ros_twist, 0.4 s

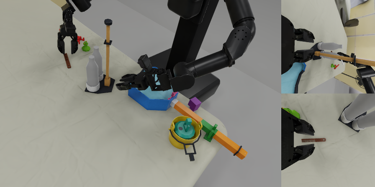R 557 -328 72, 19 14 -97, 93 -33 13, 39. L 492 105 131, 37 -78 -50, -90 -43 0, 29. Camera 989 687 865, -52 -46 -72, -75 65 13

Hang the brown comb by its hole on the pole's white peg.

right_twist: {linear: {x: 0.004, y: -0.008, z: -0.017}, angular: {x: -0.04, y: 0.02, z: 0.01}}
right_gripper: {position: 0.040}
left_twist: {linear: {x: 0.000, y: 0.000, z: 0.000}, angular: {x: 0.00, y: 0.00, z: 0.00}}
left_gripper: {position: 0.029}
